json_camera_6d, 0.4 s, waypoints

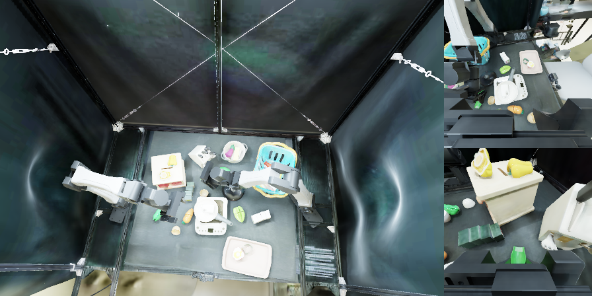R -77 171 1424, -73 -2 68, 37 -85 37, 36. L -177 267 1147, 73 43 54, -26 89 -37, 73. Camera 1385, -1 -40 -92
{"right": {"position": [-0.077, 0.171, 1.424], "rotation": [-0.574, -0.519, -0.634, 0.368, -0.855, 0.366], "gripper": 0.036}, "left": {"position": [-0.177, 0.267, 1.147], "rotation": [0.638, -0.125, -0.760, -0.259, 0.894, -0.365], "gripper": 0.073}}

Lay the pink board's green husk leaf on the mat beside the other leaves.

{"right": {"position": [-0.077, 0.170, 1.422], "rotation": [-0.567, -0.521, -0.638, 0.368, -0.853, 0.369], "gripper": 0.043}, "left": {"position": [-0.177, 0.267, 1.147], "rotation": [0.639, -0.125, -0.759, -0.259, 0.894, -0.366], "gripper": 0.073}}
